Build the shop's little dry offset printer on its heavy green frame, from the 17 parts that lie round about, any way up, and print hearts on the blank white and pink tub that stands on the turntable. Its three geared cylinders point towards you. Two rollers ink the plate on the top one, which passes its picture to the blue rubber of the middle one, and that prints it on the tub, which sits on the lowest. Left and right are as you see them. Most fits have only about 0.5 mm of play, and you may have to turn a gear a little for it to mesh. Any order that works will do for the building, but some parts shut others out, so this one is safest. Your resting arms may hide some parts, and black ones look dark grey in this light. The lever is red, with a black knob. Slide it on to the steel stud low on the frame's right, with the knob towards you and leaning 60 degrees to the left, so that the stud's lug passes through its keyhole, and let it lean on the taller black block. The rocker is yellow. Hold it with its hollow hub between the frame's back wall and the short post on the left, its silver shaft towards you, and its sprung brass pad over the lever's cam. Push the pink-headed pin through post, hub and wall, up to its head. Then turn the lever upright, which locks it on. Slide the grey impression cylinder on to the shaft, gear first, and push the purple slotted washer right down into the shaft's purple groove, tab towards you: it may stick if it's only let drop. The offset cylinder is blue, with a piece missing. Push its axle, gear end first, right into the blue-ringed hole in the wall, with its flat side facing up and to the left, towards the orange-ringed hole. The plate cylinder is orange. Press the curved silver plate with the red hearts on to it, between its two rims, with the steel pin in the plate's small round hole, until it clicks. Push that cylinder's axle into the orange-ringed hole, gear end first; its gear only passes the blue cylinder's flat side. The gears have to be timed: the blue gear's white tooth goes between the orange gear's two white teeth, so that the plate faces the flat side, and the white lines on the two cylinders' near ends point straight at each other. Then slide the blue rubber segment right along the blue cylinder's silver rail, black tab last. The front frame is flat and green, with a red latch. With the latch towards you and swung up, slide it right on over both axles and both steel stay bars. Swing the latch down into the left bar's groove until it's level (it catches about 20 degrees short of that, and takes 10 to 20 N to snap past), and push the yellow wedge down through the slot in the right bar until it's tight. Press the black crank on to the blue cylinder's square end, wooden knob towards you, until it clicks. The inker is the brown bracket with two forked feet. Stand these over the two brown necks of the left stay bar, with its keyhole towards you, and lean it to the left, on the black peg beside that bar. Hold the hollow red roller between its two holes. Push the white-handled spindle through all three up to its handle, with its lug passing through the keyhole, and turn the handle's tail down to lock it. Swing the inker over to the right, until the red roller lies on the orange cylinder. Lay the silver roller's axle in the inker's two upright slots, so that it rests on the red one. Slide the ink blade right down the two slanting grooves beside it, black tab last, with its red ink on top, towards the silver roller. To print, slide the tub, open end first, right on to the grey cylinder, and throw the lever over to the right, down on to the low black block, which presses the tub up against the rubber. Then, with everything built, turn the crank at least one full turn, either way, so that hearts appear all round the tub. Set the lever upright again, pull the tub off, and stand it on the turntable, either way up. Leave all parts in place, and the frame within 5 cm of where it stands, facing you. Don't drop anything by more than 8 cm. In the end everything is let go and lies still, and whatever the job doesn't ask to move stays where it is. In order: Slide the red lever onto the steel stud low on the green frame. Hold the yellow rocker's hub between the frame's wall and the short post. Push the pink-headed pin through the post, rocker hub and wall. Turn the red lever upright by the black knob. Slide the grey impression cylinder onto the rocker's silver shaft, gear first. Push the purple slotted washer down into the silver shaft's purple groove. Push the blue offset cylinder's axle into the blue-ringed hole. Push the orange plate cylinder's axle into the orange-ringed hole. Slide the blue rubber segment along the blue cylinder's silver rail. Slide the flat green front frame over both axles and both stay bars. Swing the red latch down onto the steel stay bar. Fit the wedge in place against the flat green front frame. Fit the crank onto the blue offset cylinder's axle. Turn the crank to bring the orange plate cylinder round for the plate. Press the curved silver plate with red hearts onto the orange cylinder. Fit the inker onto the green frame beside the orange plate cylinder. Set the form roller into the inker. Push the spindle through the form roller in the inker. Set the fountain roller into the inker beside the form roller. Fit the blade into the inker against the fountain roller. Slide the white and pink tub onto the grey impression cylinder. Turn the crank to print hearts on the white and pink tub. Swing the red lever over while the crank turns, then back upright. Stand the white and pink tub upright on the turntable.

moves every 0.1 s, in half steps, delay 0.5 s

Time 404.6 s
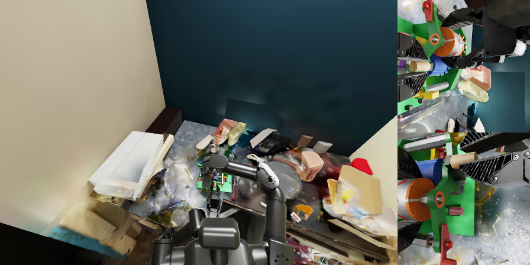C545 R519761400510595530401506515071e588689344 L528759376515526595599500485029e449776287

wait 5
L498496489
L496494477
L496494470
L497498476
L489506486497502499500
L479514492493502500500
